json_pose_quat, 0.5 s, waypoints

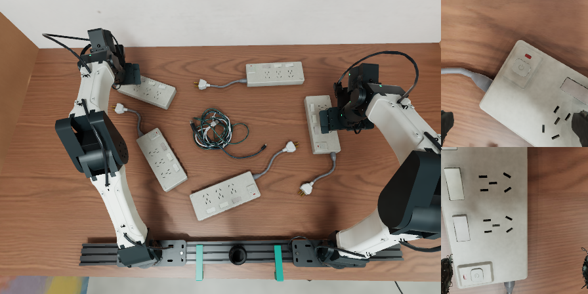R 376 -323 96, 19 -16 -97, 2 -98 17, 91. L 575 400 82, 43 22 -87, 16 -97 -17, 92. Camera 75 31 788, 32 3 -95, 0 -100 -3
{"right": {"position": [0.376, -0.323, 0.096], "rotation": [0.085, 0.992, 0.020, 0.092], "gripper": 0.091}, "left": {"position": [0.575, 0.400, 0.082], "rotation": [0.103, -0.966, -0.056, -0.230], "gripper": 0.092}}

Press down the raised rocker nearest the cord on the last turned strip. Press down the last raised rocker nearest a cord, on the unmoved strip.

{"right": {"position": [0.359, -0.314, 0.127], "rotation": [0.079, 0.995, 0.027, 0.060], "gripper": 0.092}, "left": {"position": [0.478, 0.371, 0.107], "rotation": [0.102, -0.972, -0.055, -0.206]}}
